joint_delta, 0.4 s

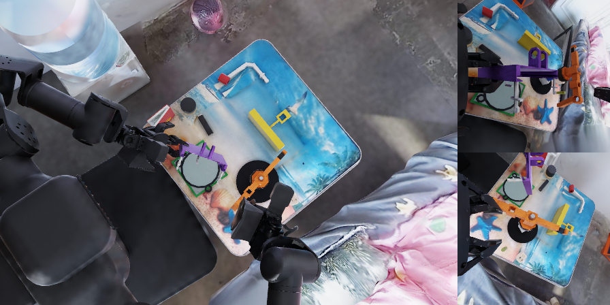R joints -48 -67 63 -116 -108 59 -31, 380 -216 226, 24 27 -93, 49 -86 -13, 47. L joints -4 57 -54 -136 23 44 7, 309 76 149, 51 -52 -69, -84 -47 -27, 23. Camera 313 -153 1497, 7 9 -99, 78 -62 0

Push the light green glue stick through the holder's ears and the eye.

R460586540657561610532499 L500500500500500500500478
